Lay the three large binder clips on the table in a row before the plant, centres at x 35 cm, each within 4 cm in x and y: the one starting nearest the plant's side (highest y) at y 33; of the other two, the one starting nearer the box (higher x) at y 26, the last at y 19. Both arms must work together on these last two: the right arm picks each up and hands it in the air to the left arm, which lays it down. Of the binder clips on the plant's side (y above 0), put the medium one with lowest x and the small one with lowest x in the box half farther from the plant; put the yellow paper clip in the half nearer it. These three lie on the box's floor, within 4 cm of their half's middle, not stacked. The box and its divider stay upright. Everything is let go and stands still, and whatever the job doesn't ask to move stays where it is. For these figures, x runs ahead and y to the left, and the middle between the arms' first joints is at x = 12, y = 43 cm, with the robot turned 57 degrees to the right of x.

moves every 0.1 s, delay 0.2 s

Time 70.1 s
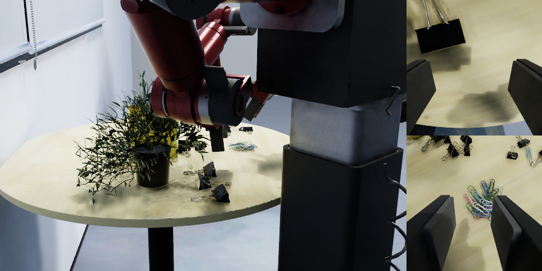C516 R530578570454587520538499592030e617554568 L510585533512598513515486598061e489543464

hold
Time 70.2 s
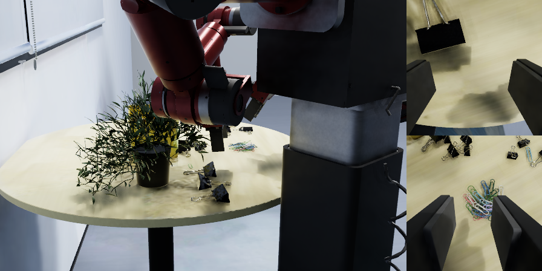C516 R530578570454587520538499592030e617554568 L510585533512598513515486598061e489543464

done
